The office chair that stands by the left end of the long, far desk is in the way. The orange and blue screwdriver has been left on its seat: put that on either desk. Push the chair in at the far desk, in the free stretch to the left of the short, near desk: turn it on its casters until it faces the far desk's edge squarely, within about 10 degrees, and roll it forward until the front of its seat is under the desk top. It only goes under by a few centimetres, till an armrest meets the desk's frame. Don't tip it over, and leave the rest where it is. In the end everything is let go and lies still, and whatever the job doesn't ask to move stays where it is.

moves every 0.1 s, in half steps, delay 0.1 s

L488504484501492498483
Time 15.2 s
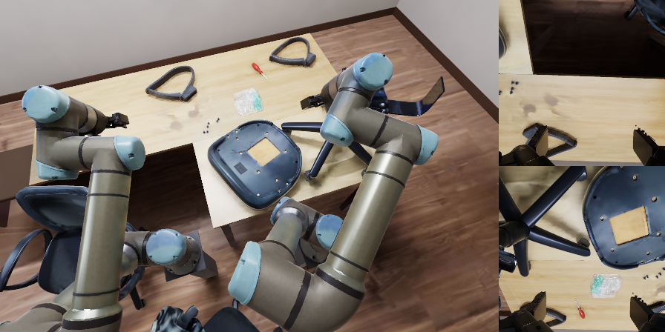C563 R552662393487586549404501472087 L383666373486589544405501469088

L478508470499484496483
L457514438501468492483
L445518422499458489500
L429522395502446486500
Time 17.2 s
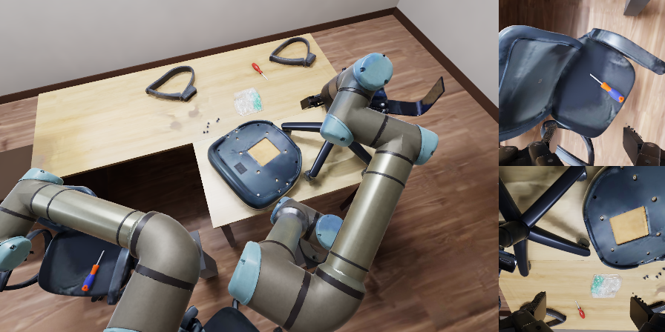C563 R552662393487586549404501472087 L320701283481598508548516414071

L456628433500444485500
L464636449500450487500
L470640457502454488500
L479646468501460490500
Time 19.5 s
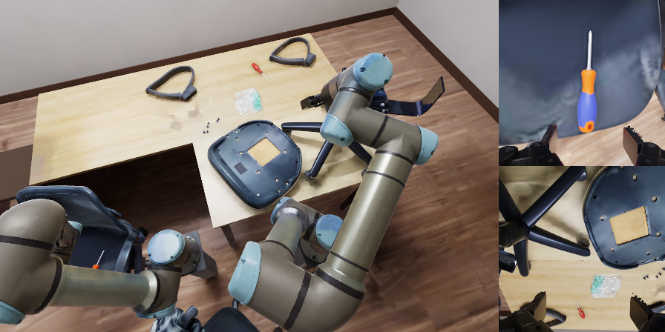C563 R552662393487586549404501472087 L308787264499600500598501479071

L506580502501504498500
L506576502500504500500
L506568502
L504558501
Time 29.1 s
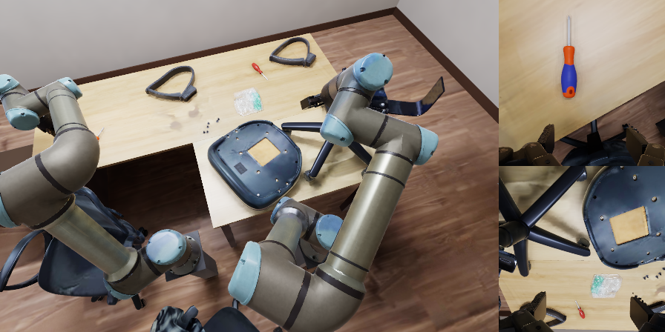C563 R552662393487586549404501472087 L301719391500600500597500478076

L555466356
L556484350500492500500
L556492350500494500500
L556498350500492500500
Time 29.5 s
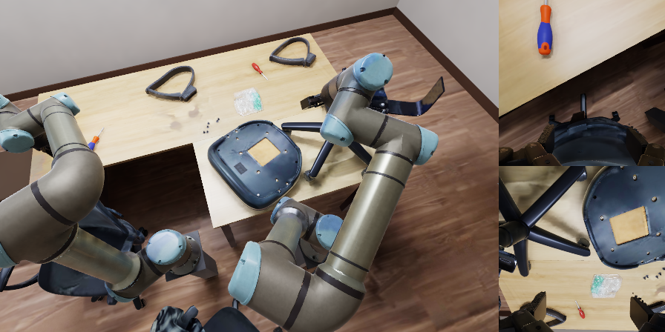C563 R552662393487586549404501472087 L310715367500600500598500482076

L556498350
L554500349500494500500
L554500349500494500500
L556506350500494500500
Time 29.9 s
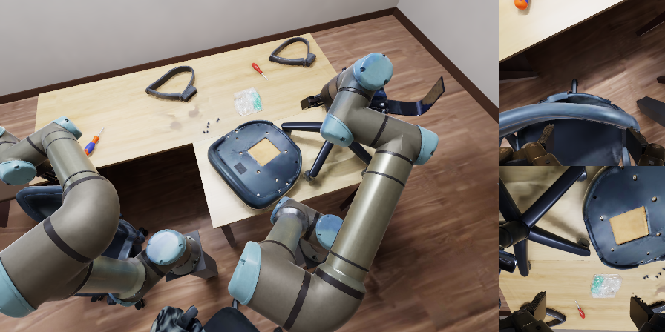C563 R552662393487586549404501472087 L320715340500600500599500485076

L556510350500494500500
L558524351
L556532352500494500500
L555546356
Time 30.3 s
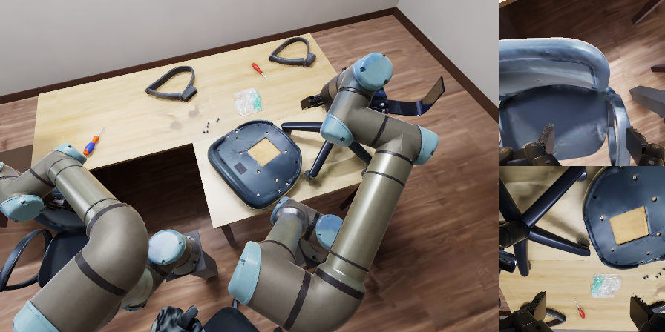C563 R552662393487586549404501472087 L331719313500600500599500488076

L551556361
L551574367
L549584373500498500500
L546598382
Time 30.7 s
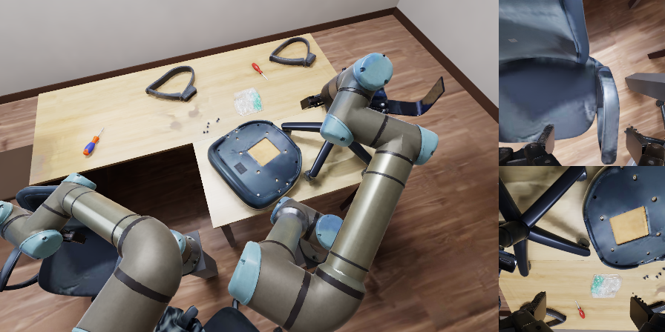C563 R552662393487586549404501472087 L340731288500600500599500489076

L542606388
L540612393
L540614395
L535598410
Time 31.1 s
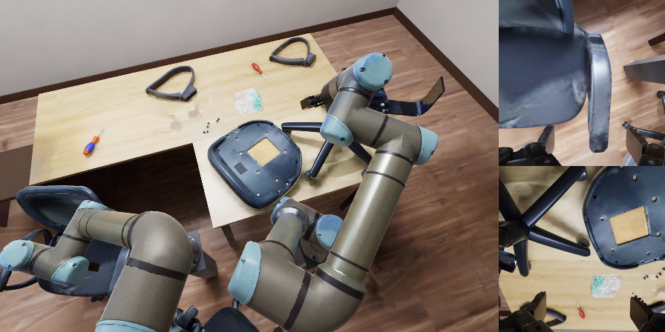C563 R552662393487586549404501472087 L348752266499600500600501490076

L531586424
L521560448
L517546461
L507520483
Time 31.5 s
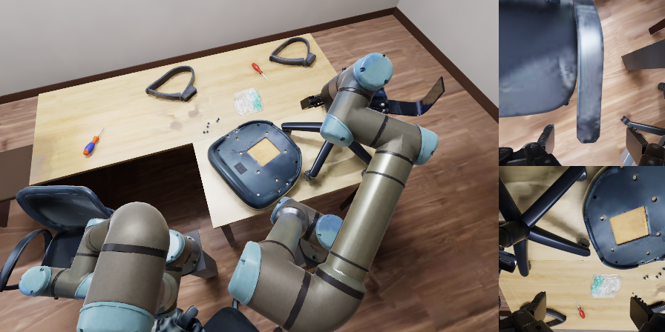C563 R552662393487586549404501472087 L351762257499600500599501490076

L504510493
hold
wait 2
L502516501
L502530501
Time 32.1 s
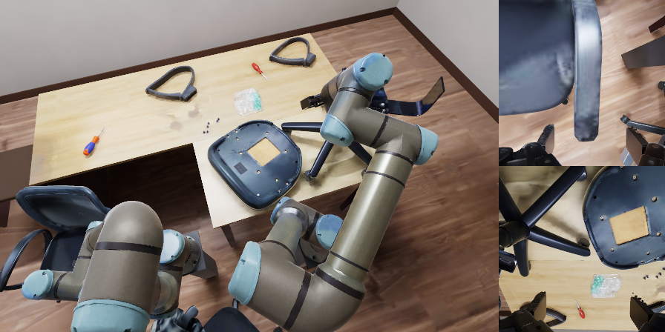C563 R552662393487586549404501472087 L352764256500600500599500490076

L502554501
L501568503
L503582503
L505586504
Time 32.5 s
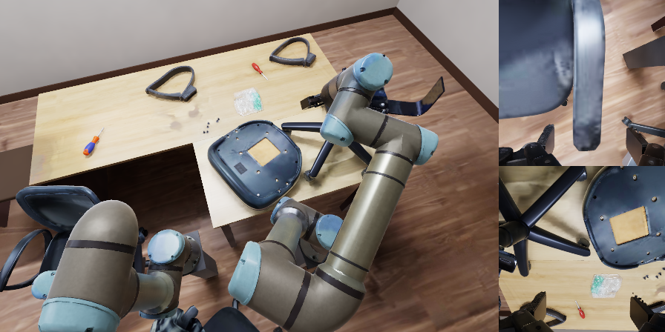C563 R552662393487586549404501472087 L352777256500600500599500490076

L504582501
L504578501
L500564500
L498554499
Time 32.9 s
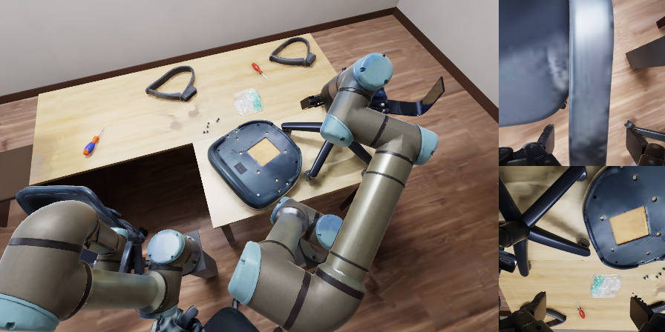C563 R552662393487586549404501472087 L352789257500600500599500490076

L490532499
L484520497
L477506495
L477504493
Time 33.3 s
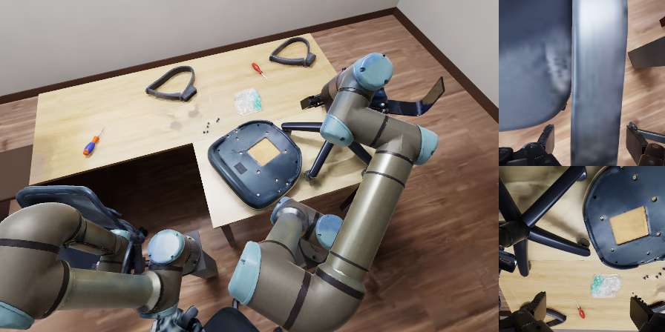C563 R552662393487586549404501472087 L349794256500600500600500490076

L471500486500506500500
L468500481500510500500
L453500468500514500500
L443500461500516500500
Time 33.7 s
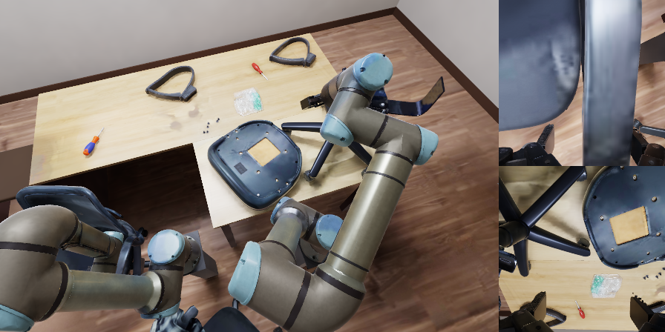C563 R552662393487586549404501472087 L343794252500600500599500484076

L431500453500520500500
L427500453500522500500
L422500454500522500500
L420500455500522500500
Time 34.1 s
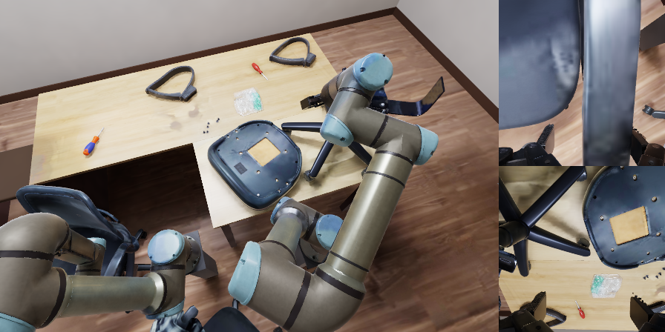C563 R552662393487586549404501472087 L332794245500600500596500473076

L419500459500522500500
L418502461500522500500
L417502465500522500500
L416502467500522500500
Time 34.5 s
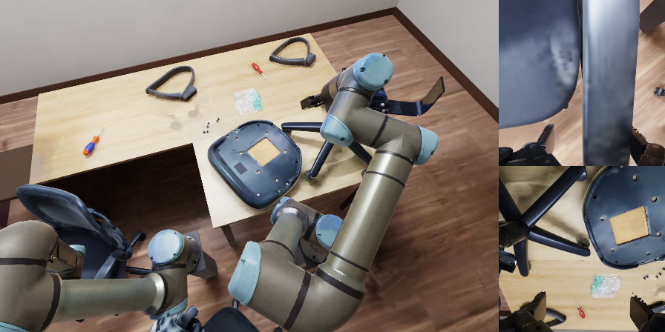C563 R552662393487586549404501472087 L317794238500600500592500460076

L415500471500520500500
L414500473500520500500
L419500476500520500500
L428500481500518500500
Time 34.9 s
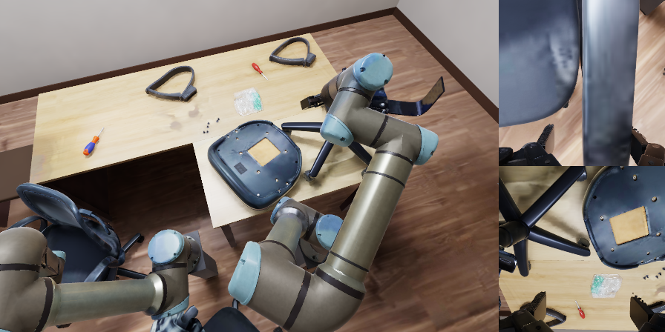C563 R552662393487586549404501472087 L302794233500600500586500448076

L447502487500514500500
L461502490500510500500
L481502494
L492500498
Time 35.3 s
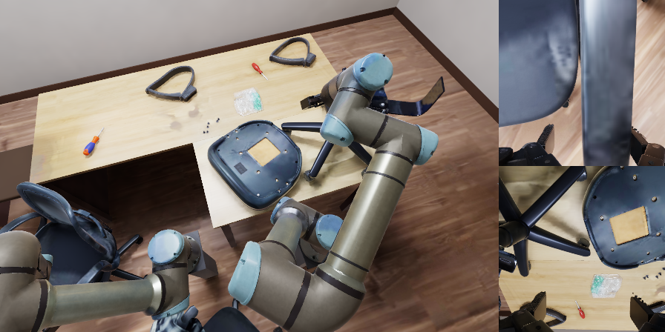C563 R552662393487586549404501472087 L294794231500600500582500442076

hold
hold
L513500500500498500500
L525500500500496500500
L537500508503494499500
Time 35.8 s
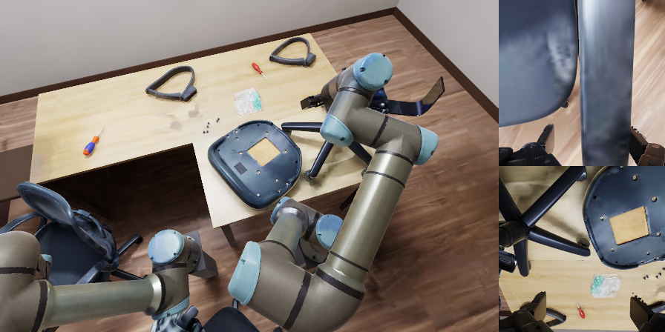C563 R552662393487586549404501472087 L296794231500600500582500443076

L537498514503494499500
L540498538508496496500
L541498557510498495500
L548500578513498492500
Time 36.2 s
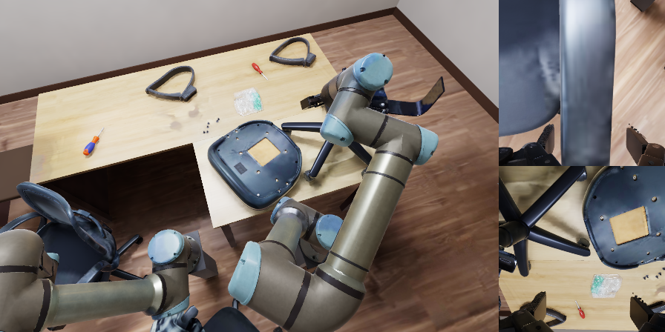C563 R552662393487586549404501472087 L304794238503600505584500445076

L554500587514498490500
L559500592516498490500
L557500592516500490500
L552500582515498492500
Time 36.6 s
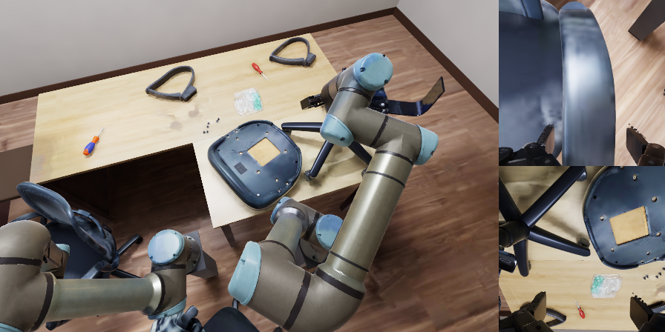C563 R552662393487586549404501472087 L314794252509599513584500446076

L543500570513498494500
L535500555508498494500
L527500546505500497500
L524500535
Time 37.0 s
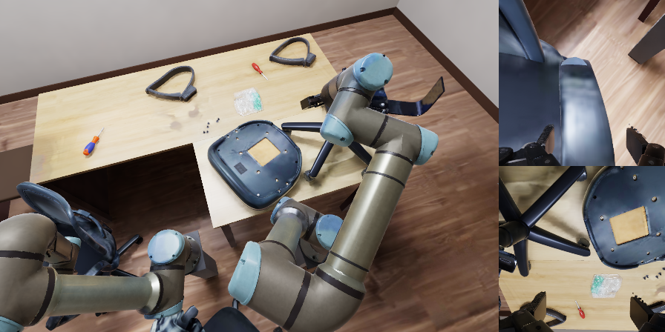C563 R552662393487586549404501472087 L321794263512597519585500447076

L524500531503500499500
L521500513
L517498499
L516500484
